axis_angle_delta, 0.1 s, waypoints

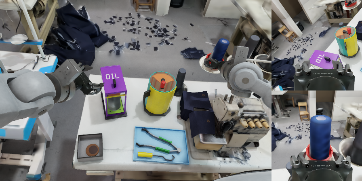R 657 -241 259, 83 -15 -54, -17 -99 0, 78. L 499 261 326, 71 -41 -57, -68 -61 -41, 66. Camera 10 200 854, 62 -10 -78, -6 -99 8

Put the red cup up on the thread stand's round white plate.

right position: -0.1 0.1 -0.4; rotation: -0.09 0.83 0.56 0.4; gripper: 3.8
left position: 0.0 0.0 0.0; rotation: 0.10 0.69 0.72 0.3; gripper: 10.0
